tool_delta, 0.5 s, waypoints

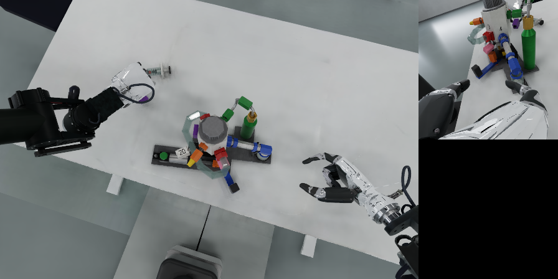R 199 631 101, -93 33 16, 26 28 92, 50, tips -1 94 197, -1 172 206, -11 117 143, -31 122 144, -48 129 144. L -208 725 338, -15 97 17, 75 0 66, 34, tips 26 99 198, 28 163 207, 31 119 145, 50 121 142, 66 128 140. Camera 760, -2 96 27, 100 2 0

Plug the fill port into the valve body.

R500500500500500500504t500502500i500499500 L501500502500500500466t500505499i500495499r500500500
